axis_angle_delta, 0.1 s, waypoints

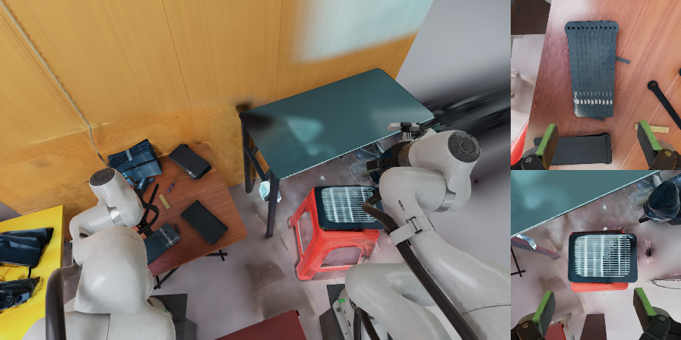R 347 -446 389, 47 2 -88, -1 -100 -2, 91. L 288 390 157, -2 -1 -100, 74 67 -2, 91. Camera -152 -7 1140, 57 -3 -82, -6 -100 -1

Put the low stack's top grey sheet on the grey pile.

left position: 0.1 -0.2 0.1; rotation: -0.82 -0.29 -0.49 0.4
